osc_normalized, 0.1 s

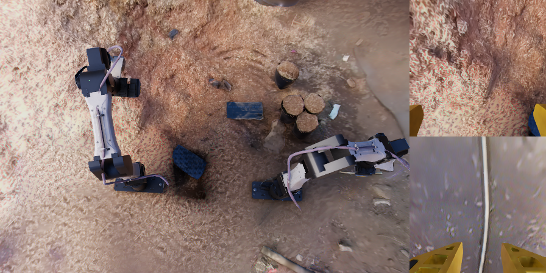R 103 -590 92, 6 -18 -98, -100 3 -7, 31. L 274 325 308, 46 -1 -89, -1 -100 1, 94. Camera -260 -5 1227, 37 2 -93, 6 -100 0

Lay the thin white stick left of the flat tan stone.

[-0.001, -0.004, -0.083, 0.041, 0.050, -0.001, 0.36, 0.000, 0.000, 0.000, 0.000, 0.000, 0.000, -1.00]
